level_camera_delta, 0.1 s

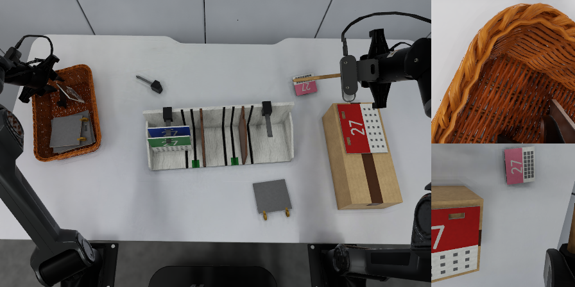R 334 591 409, -5 87 49, -12 -50 86, 16. L -479 802 513, 17 91 38, 64 -39 66, 32. Camera 877, 1 93 37, 100 -1 0

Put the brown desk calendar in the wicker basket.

R500500500500500500484 L500499500500500500504
